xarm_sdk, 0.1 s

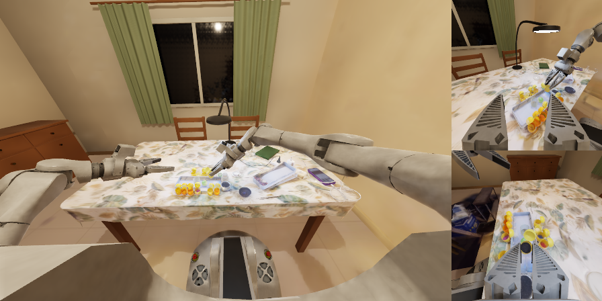R 367 103 106, 12 67 -73, 98 -18 0, 29. L 303 331 221, 70 -58 -42, -64 -77 0, 119. Base. Camera -235 24 594, 87 -1 -49, -2 -100 -2
right.set_servo_cartesian([367.1, 102.9, 106.2, 179.7, -43.2, 80.0])
right.set_gripper_position(206)
left.set_servo_cartesian([303.1, 330.6, 220.6, -179.6, -65.1, -39.9])
left.set_gripper_position(841)
base.move(0.0, 0.0, 0.0)

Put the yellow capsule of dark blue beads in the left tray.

right.set_servo_cartesian([372.5, 107.0, 88.3, 179.7, -43.4, 81.3])
right.set_gripper_position(177)
left.set_servo_cartesian([303.1, 330.6, 220.6, -179.7, -65.0, -39.8])
base.move(-0.2, 0.2, 0.0)
